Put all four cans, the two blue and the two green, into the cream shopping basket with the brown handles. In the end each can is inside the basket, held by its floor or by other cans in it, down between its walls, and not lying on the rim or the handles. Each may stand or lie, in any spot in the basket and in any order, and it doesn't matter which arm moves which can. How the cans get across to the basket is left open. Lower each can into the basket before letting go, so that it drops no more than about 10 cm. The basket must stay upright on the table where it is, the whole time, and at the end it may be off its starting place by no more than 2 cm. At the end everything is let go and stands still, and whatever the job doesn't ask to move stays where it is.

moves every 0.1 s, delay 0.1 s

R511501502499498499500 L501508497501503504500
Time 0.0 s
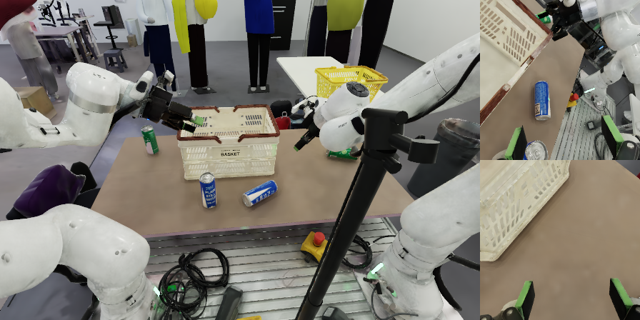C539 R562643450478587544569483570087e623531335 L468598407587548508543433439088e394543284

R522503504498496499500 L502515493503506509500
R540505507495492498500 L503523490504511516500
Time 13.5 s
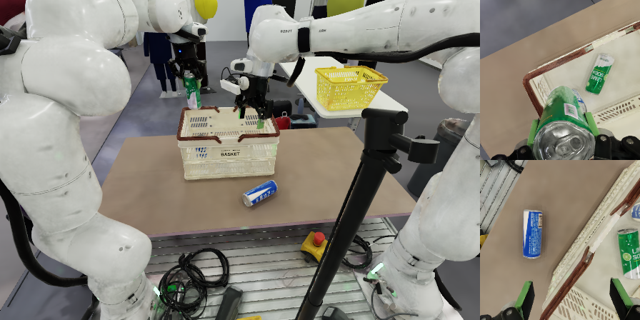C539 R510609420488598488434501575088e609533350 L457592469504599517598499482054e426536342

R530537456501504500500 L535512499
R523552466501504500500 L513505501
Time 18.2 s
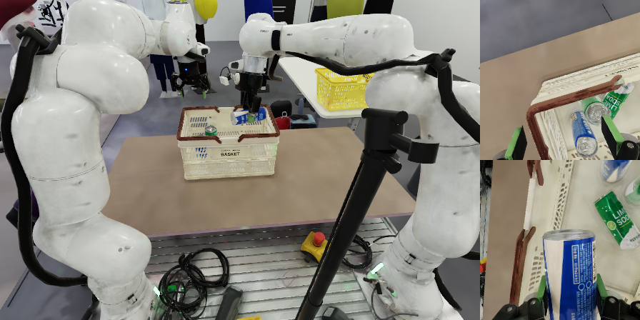C539 R505616451492596474466522591054e589550376 L449608481501598517600500494088e428540351

R499495498
R500496498
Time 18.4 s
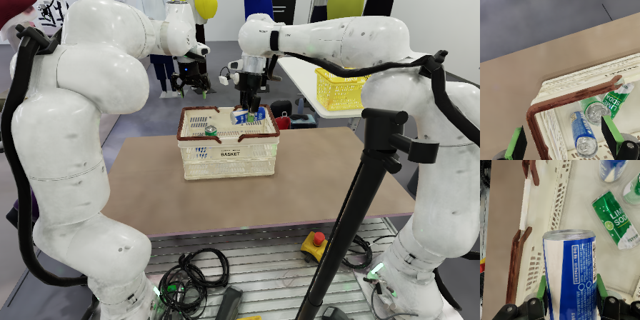C539 R505615451491596474465522591054e588550377 L449608481501598517600500494088e428540351

hold
hold
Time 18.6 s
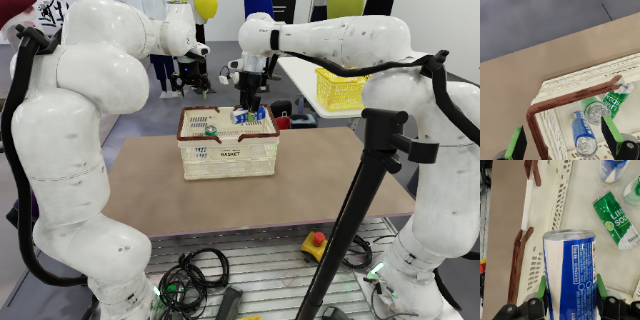C539 R505615451491596474465522591054e589550377 L449608481501598517600500494088e428540352

hold
R500509499
R500521499
R500539499
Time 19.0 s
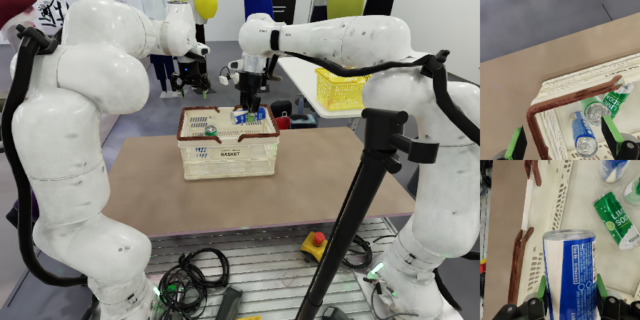C539 R505618450492596474466522591054e589550377 L449608481501598517600500494088e428540352

R500548499
R500556498
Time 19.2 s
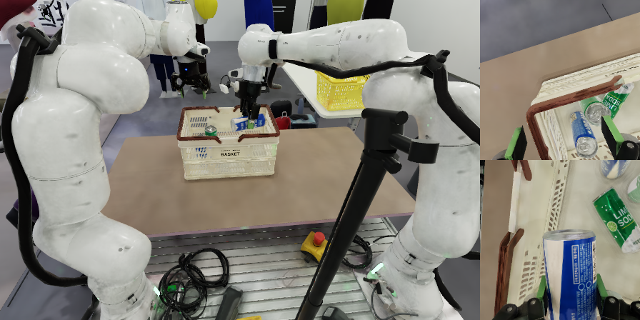C539 R506628450492596474466522591054e588550377 L449608481501598517600500494088e428540352

R499561498
R499561499
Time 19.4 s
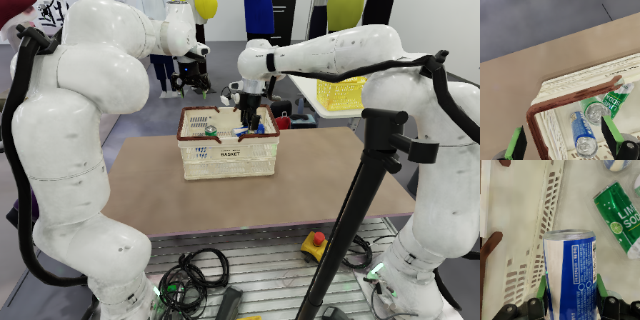C539 R506641449492596474466522591054e587551377 L449608481501598517600500494088e428540352

R499557499
R499544500
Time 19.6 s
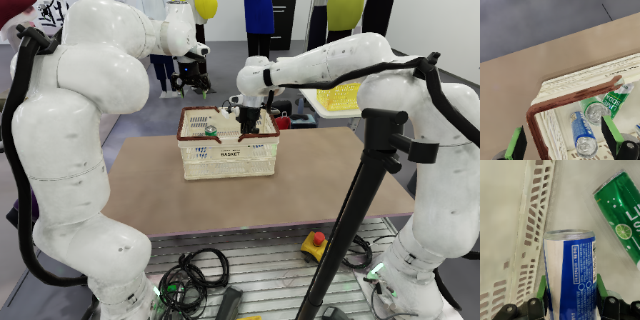C539 R506653449492596474466522591054e586553379 L449608481501598517600500494088e428540352

R499534500
R499523501
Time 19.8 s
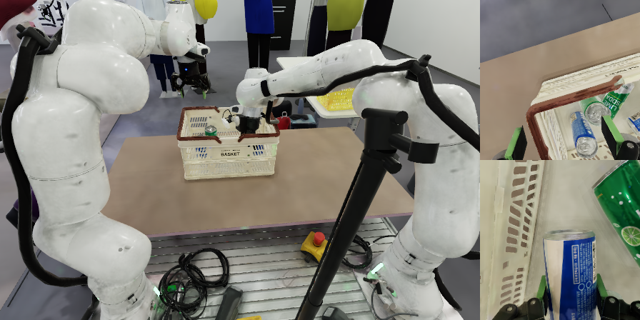C539 R506661449492596474466522591054e585555380 L449608481501598517600500494088e428540352

R499517500
R499508500500499500519
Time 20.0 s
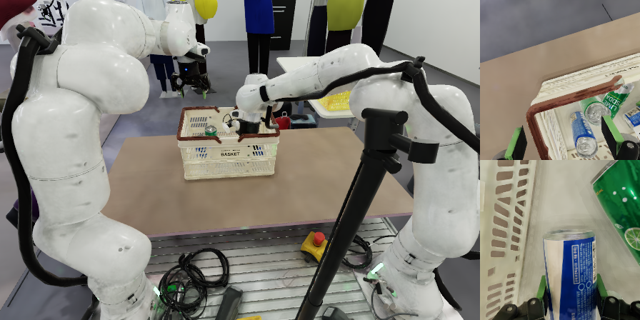C539 R506664449492596474466522591054e584556381 L449608481501598517600500494088e428540352

R499503500500499500519
R499500501500499500519
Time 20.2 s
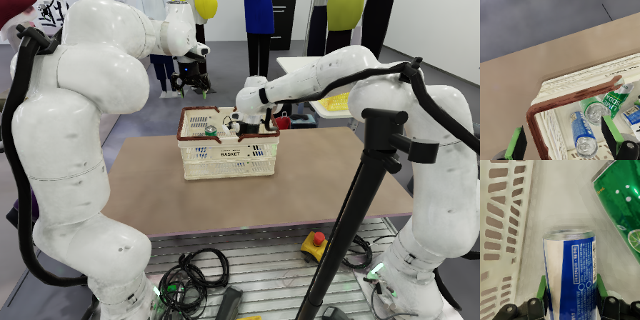C539 R506665449492596474465522591060e584556381 L449608481501598517600500494088e428540352

R500501500500499500512
R500491500
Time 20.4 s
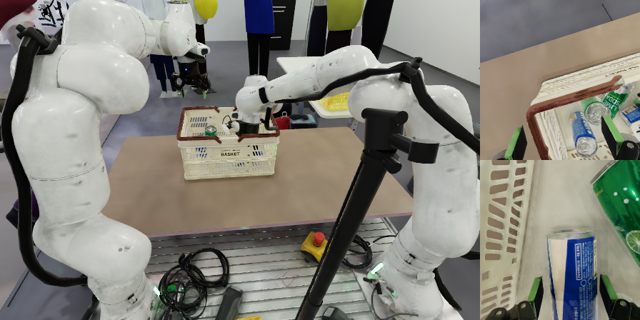C539 R505664449492596474465522591073e584556381 L449608481501598517600500494088e428540352

R500479500
R501461500
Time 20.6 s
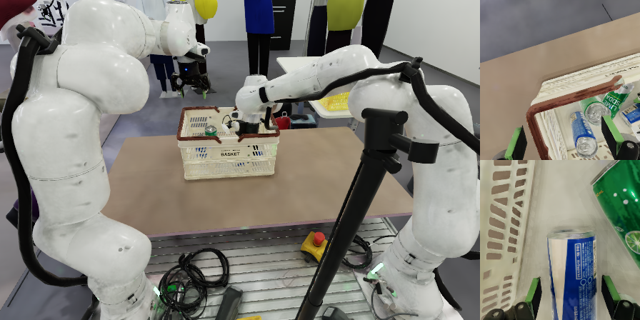C539 R505661449491596474465521591072e585555380 L449608481501598517600500494088e428540352

R501453499
R501447499
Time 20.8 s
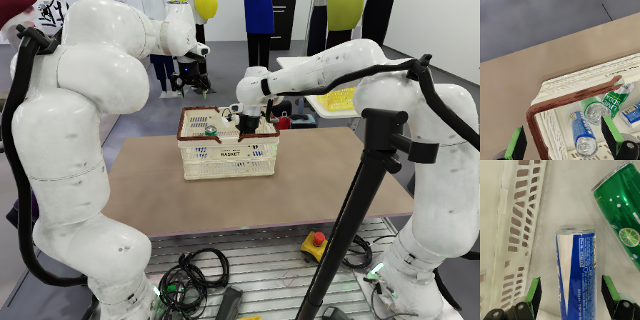C539 R505651449491596474465521591072e586552379 L449608481501598517600500494088e428540352

R501445500
R501443500500500499515
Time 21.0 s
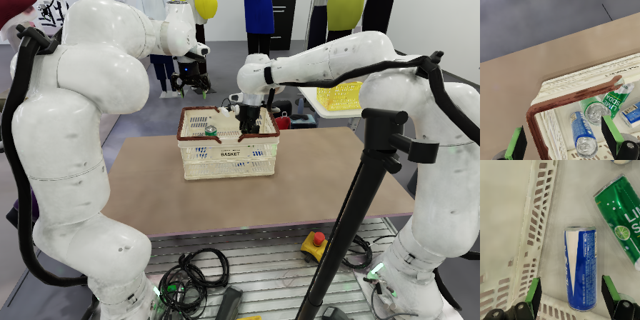C539 R505639449491596474465521591072e588550377 L449608481501598517600500494088e428540352

R501444500500500499515
R500448500500500500513
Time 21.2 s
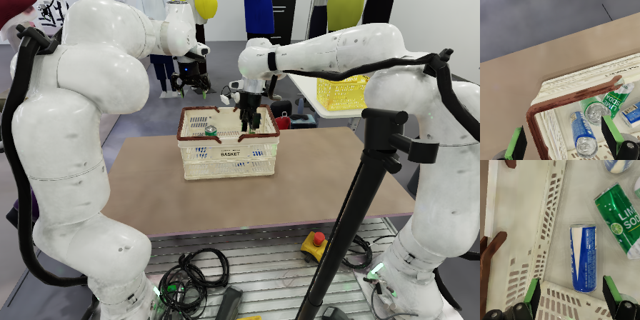C539 R505627449492596474465521591084e590549376 L449608481501598517600500494088e428540352

R500450500
R501460500
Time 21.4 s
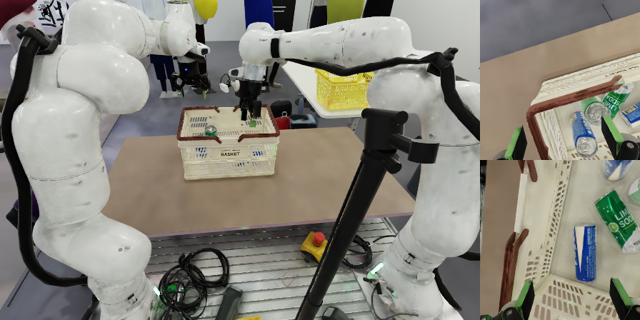C539 R506616449491596474465521591088e590548376 L449608481501598517600500494088e428540352

R500468500
R499486501
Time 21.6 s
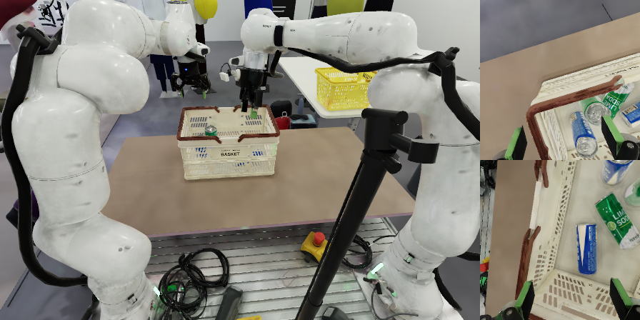C539 R506609449491596474465521591088e590549376 L449608481501598517600500494088e428540352

R499498502
R499505501
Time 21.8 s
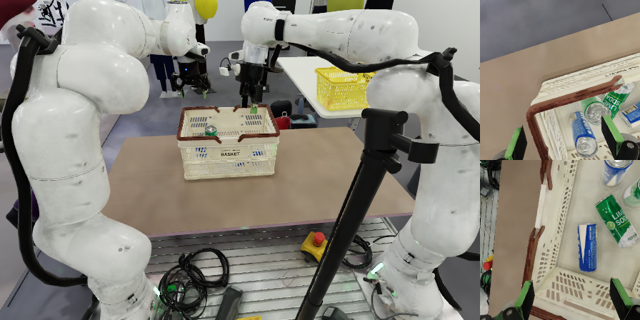C539 R506608449491596474465521591088e590549377 L449608481501598517600500494088e428540352

R499502501
hold
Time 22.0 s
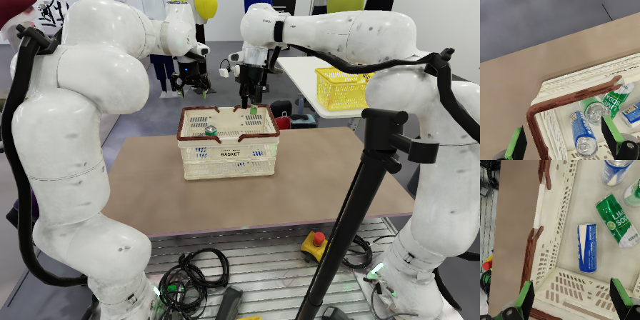C539 R505608449491596474465521591088e590549377 L449608481501598517600500494088e428540352

hold
hold
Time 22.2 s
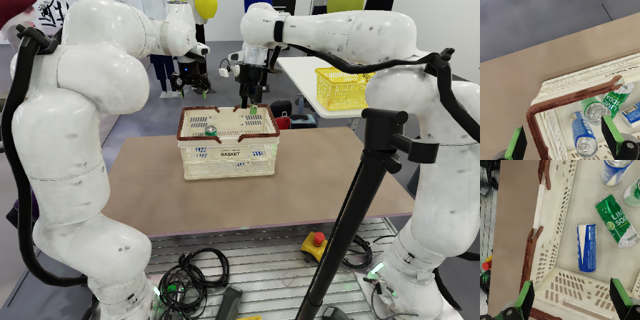C539 R505608449491596474465521591088e590549377 L449608481501598517600500494088e428540352

hold
hold
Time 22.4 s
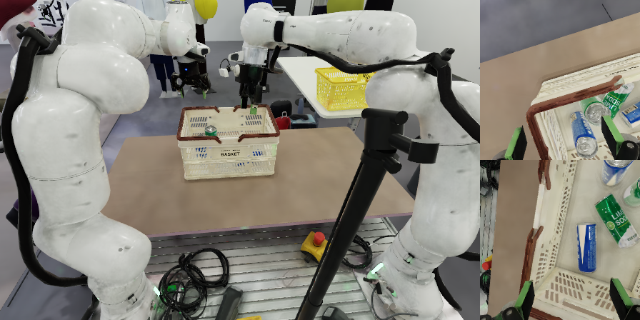C539 R505608449491596474465521591088e590549377 L449608481501598517600500494088e428540352

hold
hold
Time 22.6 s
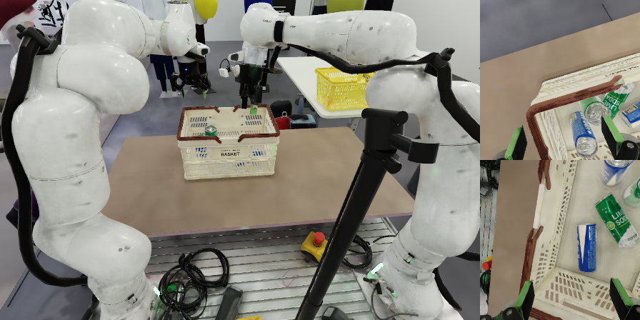C539 R505608449491596474465521591088e590549377 L449608481501598517600500494088e428540352

hold
hold
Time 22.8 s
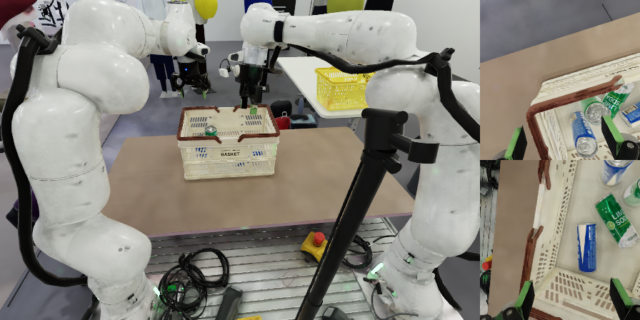C539 R505608449491596474465521591088e590549377 L449608481501598517600500494088e428540352

hold
hold
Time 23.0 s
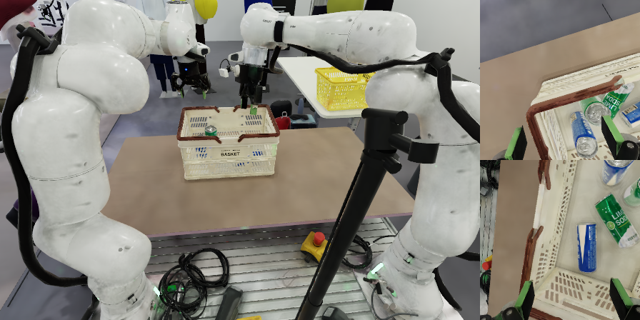C539 R505608449491596474465521591088e590549377 L449608481501598517600500494088e428540352

hold
hold
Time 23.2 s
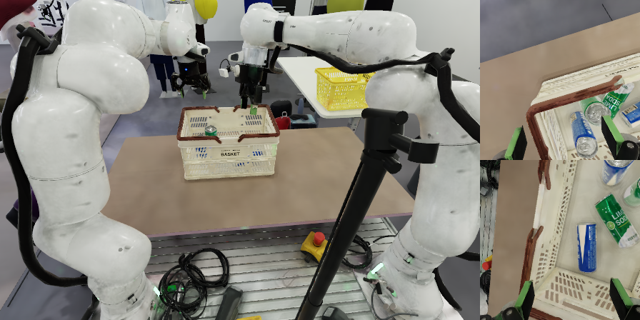C539 R505608449491596474465521591088e590549377 L449608481501598517600500494088e428540352

done
